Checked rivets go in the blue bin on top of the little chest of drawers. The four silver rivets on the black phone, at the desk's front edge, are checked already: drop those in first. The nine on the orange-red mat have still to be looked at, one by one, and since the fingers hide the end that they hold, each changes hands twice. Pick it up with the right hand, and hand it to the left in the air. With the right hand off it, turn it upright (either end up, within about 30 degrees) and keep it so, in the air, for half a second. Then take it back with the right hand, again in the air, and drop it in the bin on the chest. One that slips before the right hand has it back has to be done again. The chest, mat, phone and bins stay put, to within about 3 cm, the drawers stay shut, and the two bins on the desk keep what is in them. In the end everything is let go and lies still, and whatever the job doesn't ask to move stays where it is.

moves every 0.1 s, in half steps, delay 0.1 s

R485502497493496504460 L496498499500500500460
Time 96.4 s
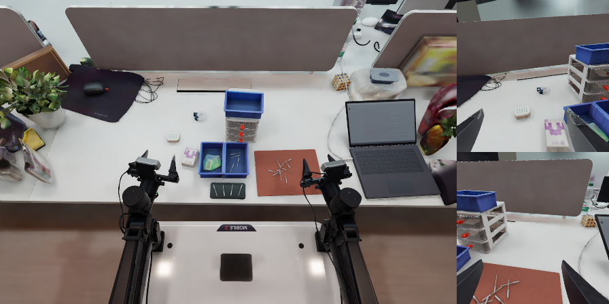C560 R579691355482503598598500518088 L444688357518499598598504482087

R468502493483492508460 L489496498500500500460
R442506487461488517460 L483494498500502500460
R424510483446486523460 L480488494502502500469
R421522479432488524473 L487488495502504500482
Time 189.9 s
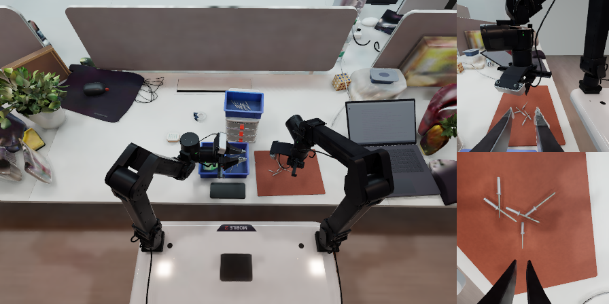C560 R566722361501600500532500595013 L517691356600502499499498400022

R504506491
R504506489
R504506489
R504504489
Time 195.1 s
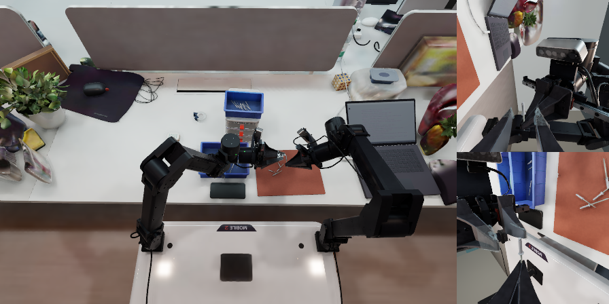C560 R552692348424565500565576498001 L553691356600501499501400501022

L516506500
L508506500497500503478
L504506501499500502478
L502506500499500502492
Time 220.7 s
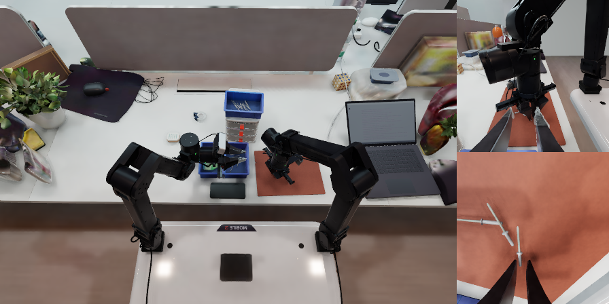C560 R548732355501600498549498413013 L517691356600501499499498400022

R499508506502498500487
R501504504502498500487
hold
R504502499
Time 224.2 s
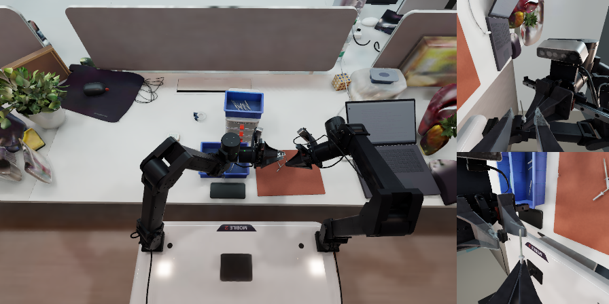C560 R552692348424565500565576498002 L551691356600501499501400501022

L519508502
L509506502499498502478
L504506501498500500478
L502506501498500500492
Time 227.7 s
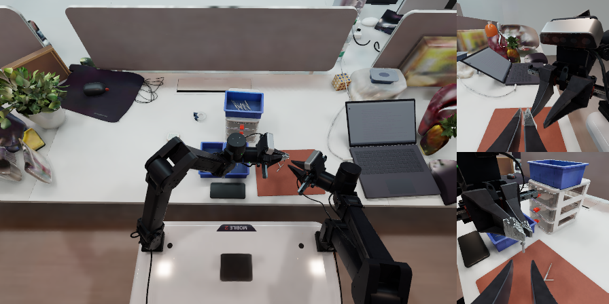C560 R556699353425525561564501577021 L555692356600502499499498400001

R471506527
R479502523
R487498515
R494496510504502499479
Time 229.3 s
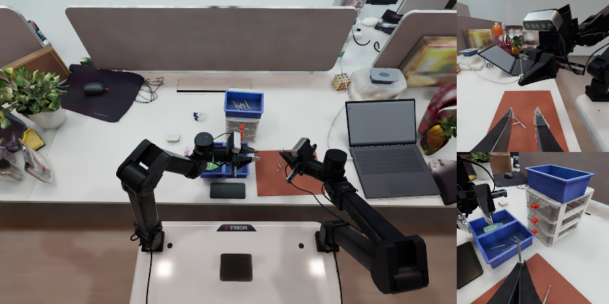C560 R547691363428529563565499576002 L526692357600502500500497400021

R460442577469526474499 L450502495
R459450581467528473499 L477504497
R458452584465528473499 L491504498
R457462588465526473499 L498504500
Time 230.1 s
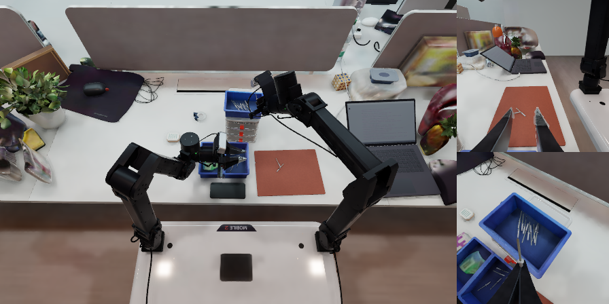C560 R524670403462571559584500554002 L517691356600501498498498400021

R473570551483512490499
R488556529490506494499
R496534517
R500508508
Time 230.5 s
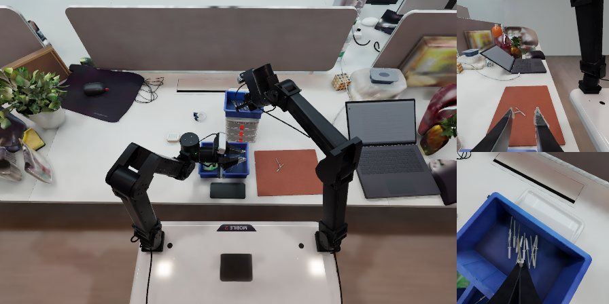C560 R520682409467577554586500551002 L517691356600501498499498400021

R503500505
R504500501
R504500501
R504500501
R504500501
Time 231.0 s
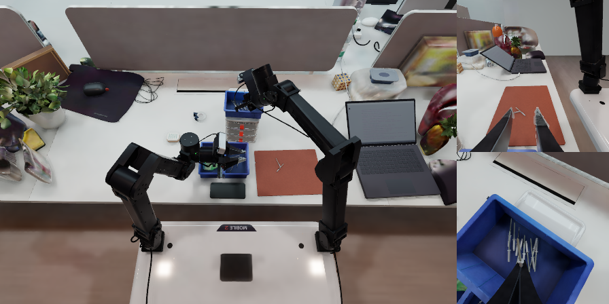C560 R519682410467577555586500551002 L517691356600501499499498400021

R504500501
hold
hold
R502500500500502500514
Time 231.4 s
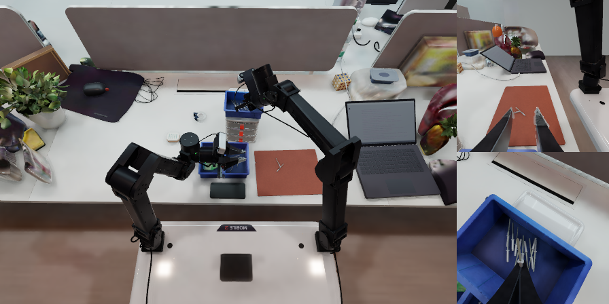C560 R519682410468577555586500550002 L517691356600501499499498400021

R501500498500502500513
R506484492500500500508
R509466486
R533454449
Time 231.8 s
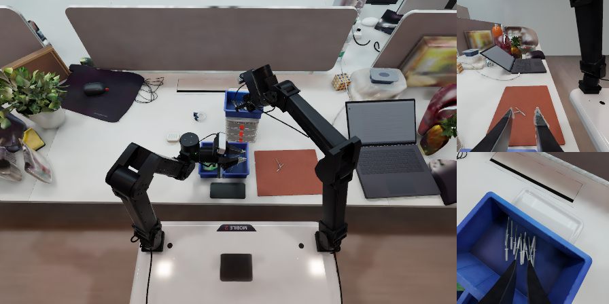C560 R520681409469578555587500550013 L517691356600501499499498400021

R557454417
R567486400491510504500
R567520400479520509500
R563550407461538511500
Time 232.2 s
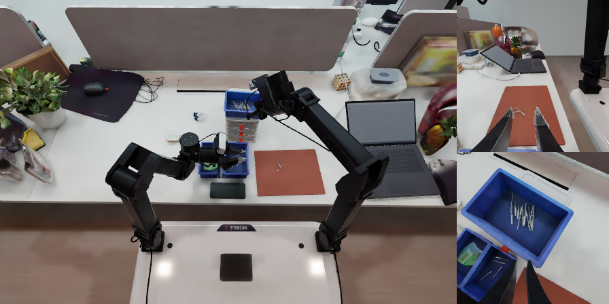C560 R530677394470579554588502547013 L517691356600501499499498400021

R558560413450552514500
R553570420445562513500
R550576423445568509500
R545582430446572504500
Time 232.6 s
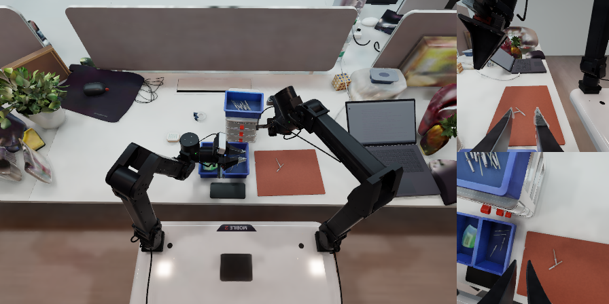C560 R542690376481592534598518506013 L517691356600501499499498400021

R542584435447576502500
R538596442452576495500
R532604445455574490500
R527602459464564488500
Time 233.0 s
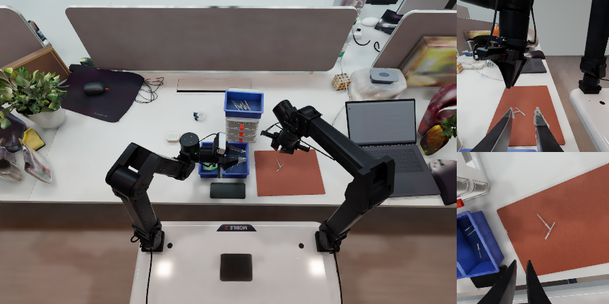C560 R549705367493599513591512461013 L517691356600501499499498400021

R521596468473554488500
R513568485486532493500
R508546492495514495500
R505520497
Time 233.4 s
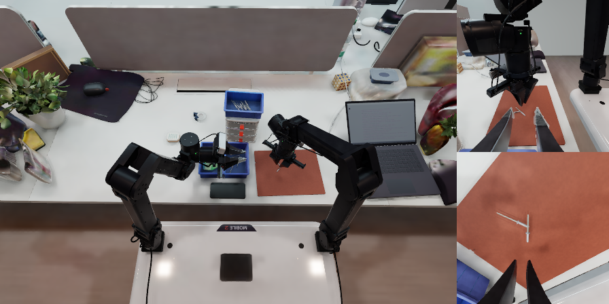C560 R552721361500600499577499436013 L517691356600501499499498400021

R505510497
R505504495
R505504495
R507504494
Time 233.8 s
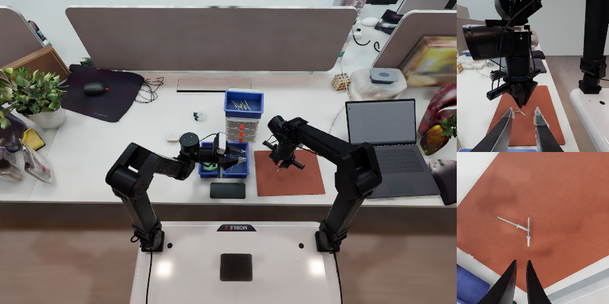C560 R552723362500600500576500435013 L517691356600501499499498400021

R507502494
R504502493
R503502495
hold
hold
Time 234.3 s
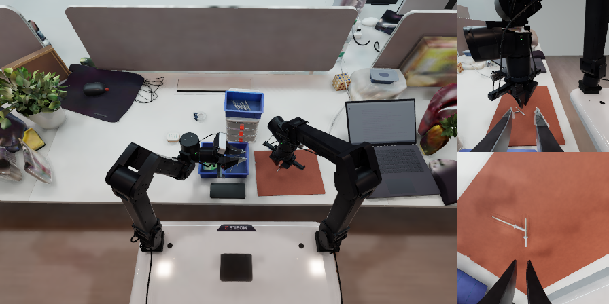C560 R553723361501600499576498435013 L517691356600501499499498400021

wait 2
R500510500
R500520500500502502500
R500532500
R499538502500504502500
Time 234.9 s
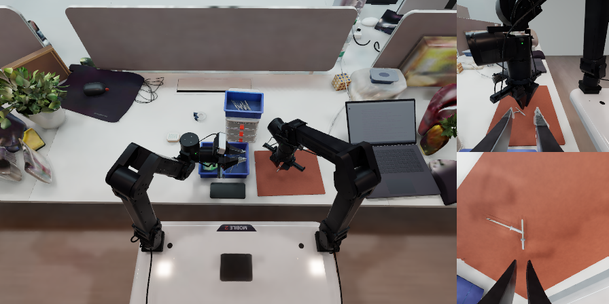C560 R553726361502600498576498435013 L517691356600501499499498400021

R497536503
R495530505
R495520505
R497514503
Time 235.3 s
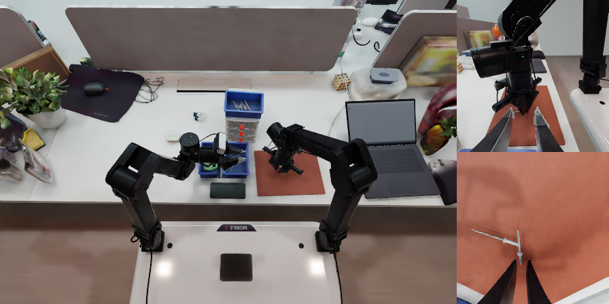C560 R553732361502600498575497434013 L517691356600501499499498400021

R496508501502500501486
R496504501500500502486
hold
R501502498
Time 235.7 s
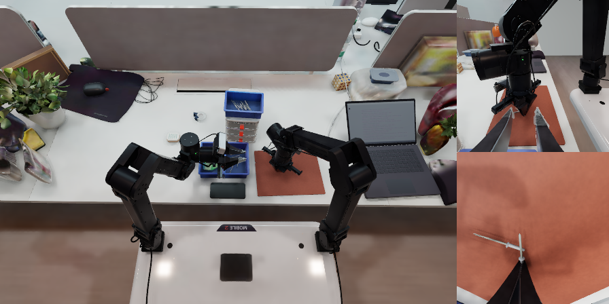C560 R553733361501600499575499434002 L517691356600501499499498400021

R501484496
R501464494
R499428488503482522499 L516500500478500501500
R496404484507464546499 L533500501453500501500
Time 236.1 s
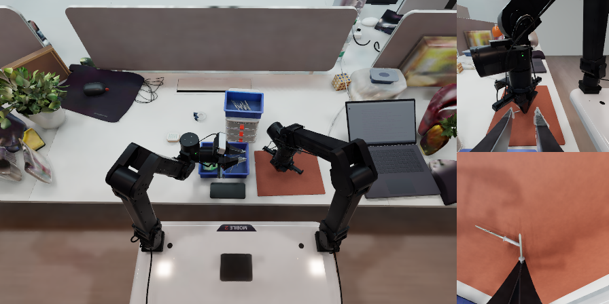C560 R553729360500600498576499435002 L517692356600501498499496400021

R495402477510450561499 L558498503414498501500
R488410468514440569499 L573498504385498502500
R486412464523440571499 L579498504371496503500
R485410462531442573499 L579498506367496504500
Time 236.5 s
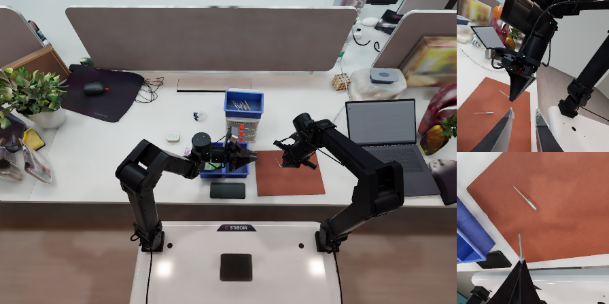C560 R554711356463593500584534458002 L529692356600501498499445416021

R487414462534450566499 L579498506371496503500
R487418462534456560499 L577500505373498503500
R486436468526468543499 L557500505402498502500
R488452476519480528499 L538498505431496502500
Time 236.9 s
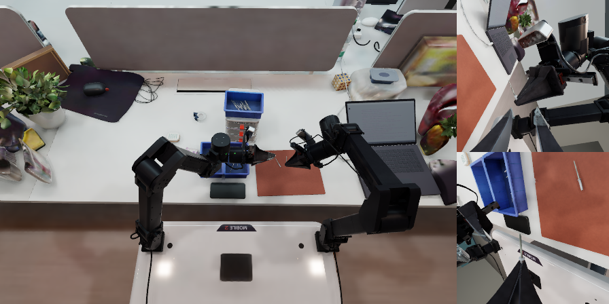C560 R553695349429570501570571491002 L545692356600502498501401486021

R491472488510490516499 L518496506463496500500
R493484496507494511499 L509498502484498502500
R494490499504498507499 L503498503
R494490501504498507499 L503498503
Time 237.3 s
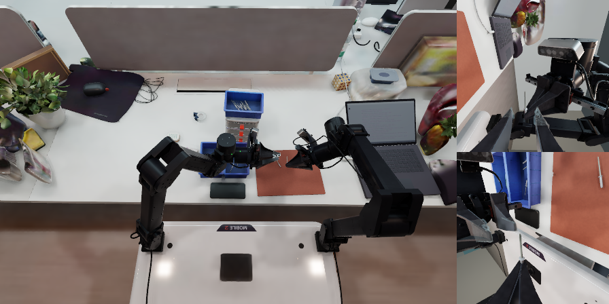C560 R552693347426567500567574497002 L547692356600502498502400501021

R494490501503498505499 L503494503
R494490501503498505499 L501494504
R494492501 L500496502
R496494501
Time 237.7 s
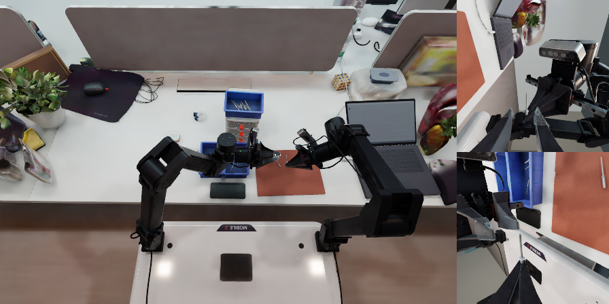C560 R552693347425566500566575497002 L547692357600503499503400502021

R499496502
hold
hold
hold
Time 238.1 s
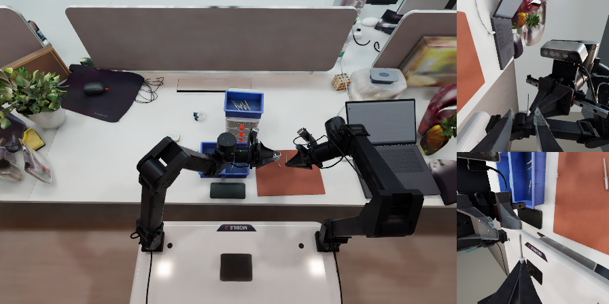C560 R552692348424565500565576498002 L547692357600503499503400502021

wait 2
L510500500
L522498499
L533500499
L536508498
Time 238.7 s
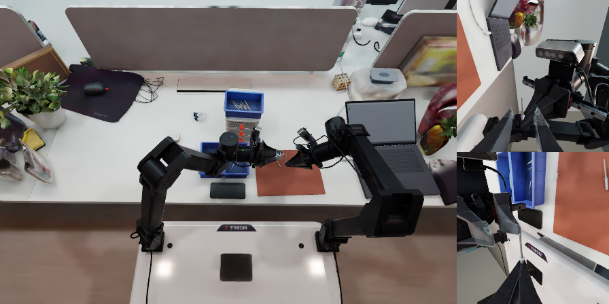C560 R552692348424565500565576498002 L550690357600501499501400501021

L529510500
L518508500
L509508502498500500479
L504508501498500500479
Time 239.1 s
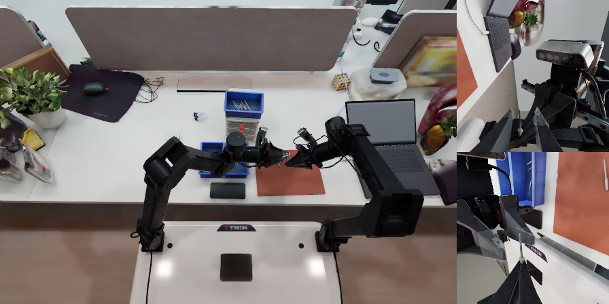C560 R552692348424565500565576498002 L555691356600502499502400501015

L502506500500500500493
hold
R502502500500500500521
R502502500500500500521
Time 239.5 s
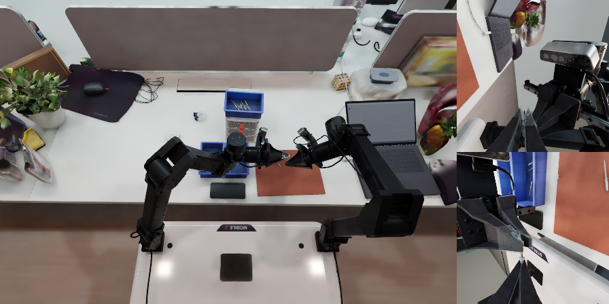C560 R552692348424565501565576498005 L555691356600503499503400502001

R512500499513496505513
R520500499527494508500
R523496503557488514500 L500502502523500501500
R522496507580484518500 L500502502545500500500
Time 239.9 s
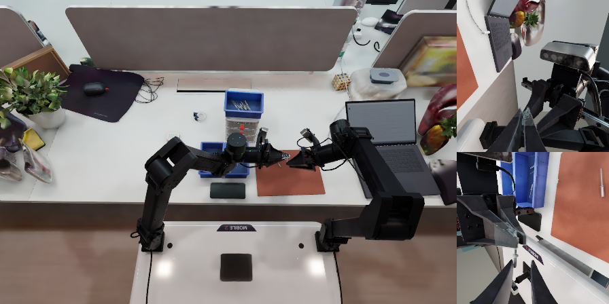C560 R554692348422562506562578509021 L555691356600502499502400500001

R519500512595484511500 L499502502580500500500
R514504515600488506500 L498504500607500500500
R506504519602492497500 L498504500621500499500
R501506520601498491500 L498502500625500500500
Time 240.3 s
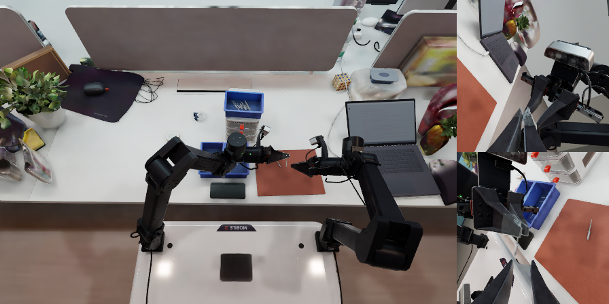C560 R558695348417547532556562554021 L555691356600502499501413451001

R497504523597502484500 L498500500625500500500
R495504524590506479500 L498502500625500500500
R497500523567510480500 L498500500604500498500
R501496520546510485500 L498498500582500499500
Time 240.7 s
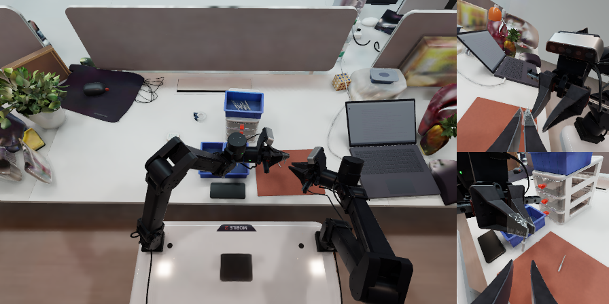C560 R557698350422530555561516578021 L555692356600502499500471404001

R504494516525508492500 L498496500545500500500
R502494510510504498500 L500496500518500500500
R504494507 L500498500
R503496505
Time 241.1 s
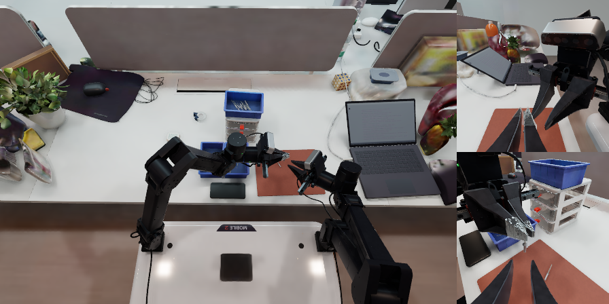C560 R557698352425525561563502577021 L555692357600502499499497400001

R501496504
R501494504
R503496503
hold
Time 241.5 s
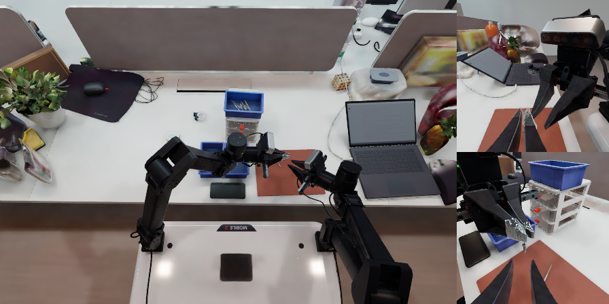C560 R557698352425525561563501577021 L555692357600502499499498400001

hold
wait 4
R491504506
R485506514
R478508520
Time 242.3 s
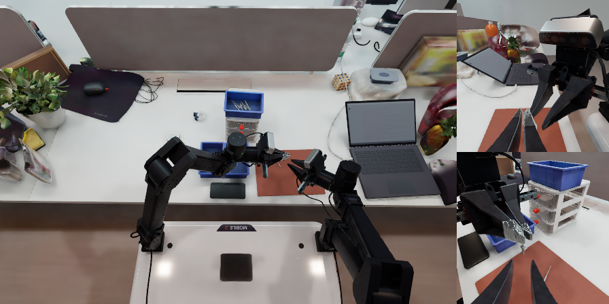C560 R556698353425525561564501577021 L555692357600502499499498400001

R474512522
R480508519
R489504513
R495504505502502500479
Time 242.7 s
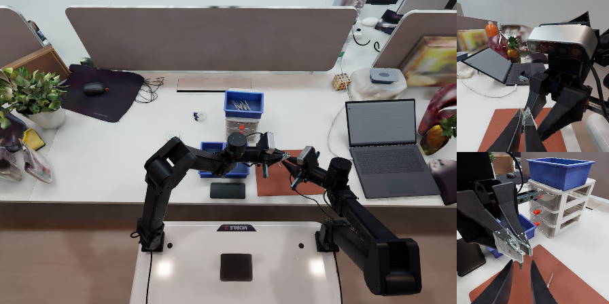C560 R552700357425525561564501577021 L555692357600502499499498400001

R498502500502502500479
R500504500500500500492
R502504501
L500500498500500500522
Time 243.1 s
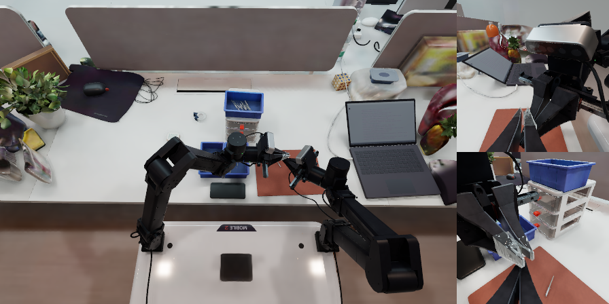C560 R551699358425524561564502577002 L555692357600502500500498400001

L497500497500502500522
L463500498500500500513
L428504500
R490496511498502499499 L388502503
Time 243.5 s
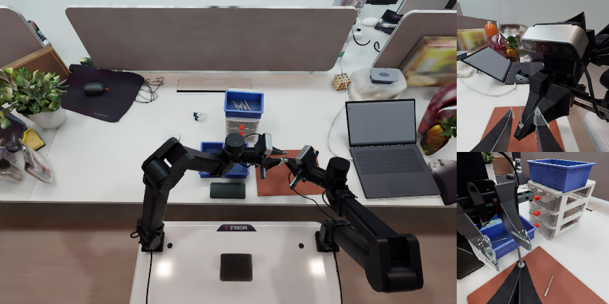C560 R551700358425524561564501577002 L549692356600503499499498400021

R481490523495504495499 L363502503
R465464553491510490499 L369500500
R455448572484514483499 L385500498
R452440583479520478499 L421502494
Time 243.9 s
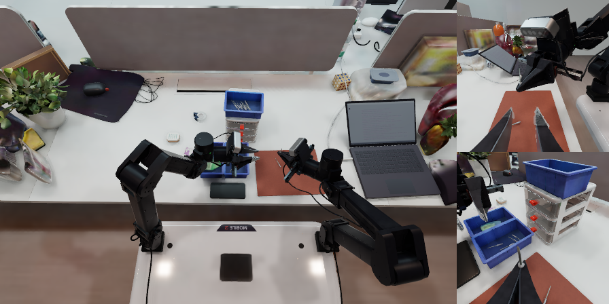C560 R546695365428530563566499576002 L526691357600502501501497400021

R451444581472522476499 L449504493
R451446579467524475499 L476504495
R453446579467524473499 L491504498
R451454579465524475499 L498504499
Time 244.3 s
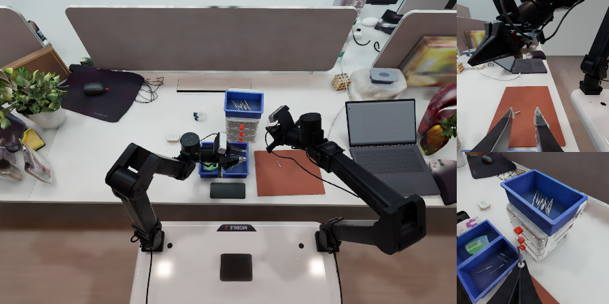C560 R534681382442550564574499567002 L518691356600501499499498400021

R451458579465524475499 L498504499
R447478582466524477499 L498504500
R444492585468522479499 L498504500
R455532570476516485499 L498504500
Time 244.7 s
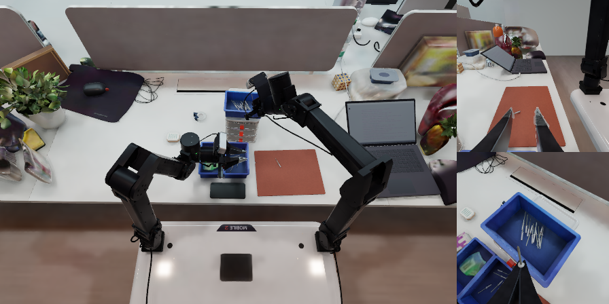C560 R522672401459569560582499557002 L518691356600501499499498400021

R469562550483510490499 L498504500
R484554530491506496499
R491532516
R496506507
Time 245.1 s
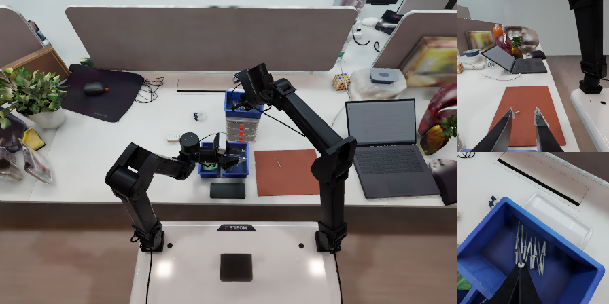C560 R516683410467578554585500553002 L517691356600501499499498400021

R497498507
R499496502
R500496502
R500496502
R499496502
R500496502
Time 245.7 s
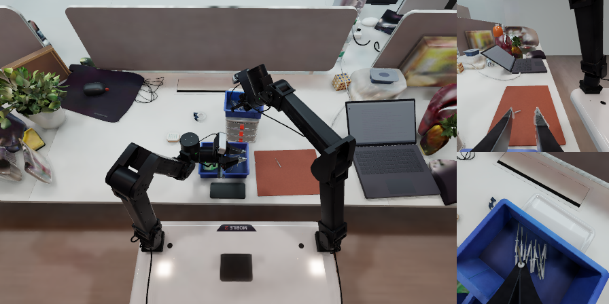C560 R515683410466577554585500553002 L517691356600501499499498400021

hold
hold
R500496500502500500514
R500496500502500500513
R506482492500500500508
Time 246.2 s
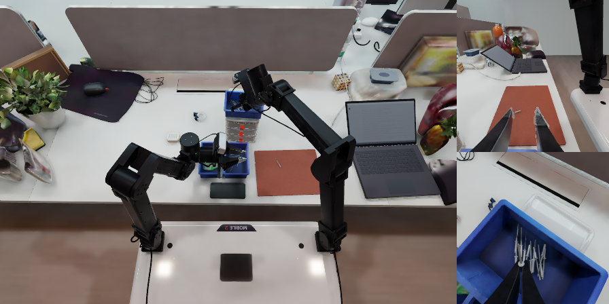C560 R515683411467577555585500552013 L517691356600501499499498400021

R515466484
R546460450490502494500
R574460421481502490500
R592500401470504486500
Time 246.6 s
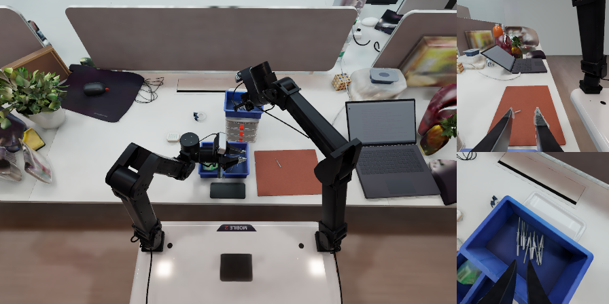C560 R519677405468579553585500552013 L517691356600501499499498400021

R601538394463504482500
R593572398458504479500
R585580404456504479500
R576592412458506479500
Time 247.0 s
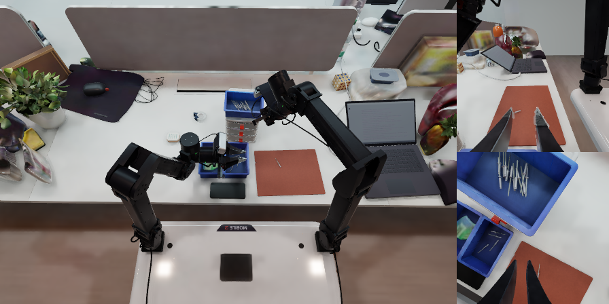C560 R537683387479591535588501548013 L517691356600501499499498400021

R573602415458506479500
R563612428462504480500
R557618437464504480500
R541614456472504484500
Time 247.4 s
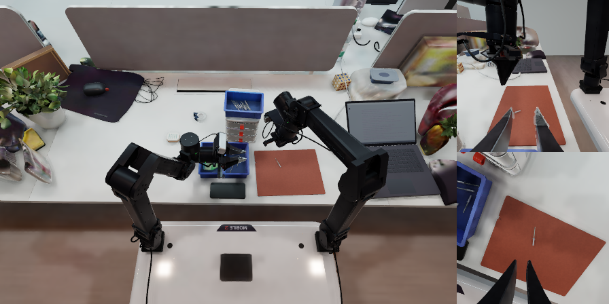C560 R552706370495600508590501543013 L517691356600501499499498400021

R528608471478502487500
R515578484488502493500
R508552490495500497500
R505524495
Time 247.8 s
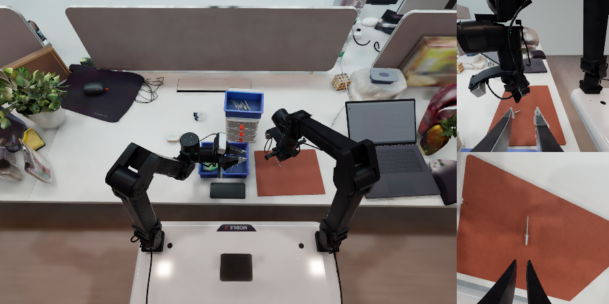C560 R555721367500600500591500542013 L517691356600501499499498400021

R505512495
R504504493
R506504490
R506504490
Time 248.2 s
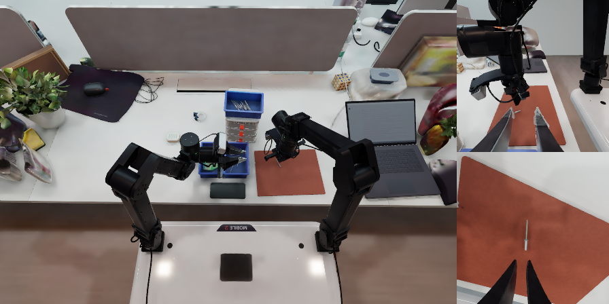C560 R555722367500600501591500542013 L517691356600501499499498400021

R506506490
R506504490
R503502493
R501502496
hold
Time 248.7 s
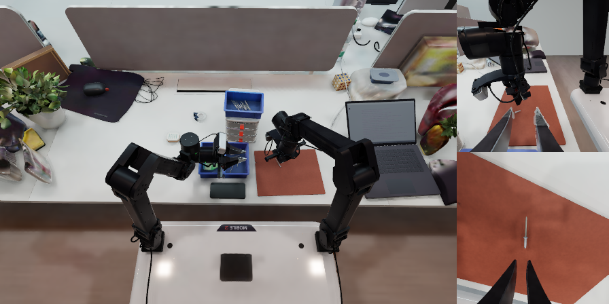C560 R556723366500600499591500542013 L517691356600501499499498400021

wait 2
R502510500500504500500
R502522500500508500500
R500532502500510500500
R499536504502510500500
